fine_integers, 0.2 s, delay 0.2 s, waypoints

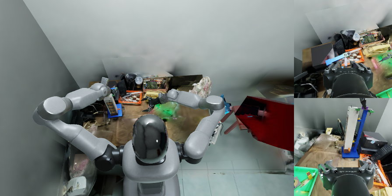R 481 44 184, 2 87 -50, 99 3 10, 92. L 553 242 338, 52 -17 -83, -32 -95 -1, 29. Camera -193 9 1502, 49 -1 -87, -6 -100 -2
48095,4396,18351,-15304,-16754,-9919,9214,55300,24178,33792,28889,-4758,8697,2948

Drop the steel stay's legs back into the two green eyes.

47993,4338,18284,-15322,-16763,-9920,9232,53304,24304,38792,28741,-4699,8824,6936
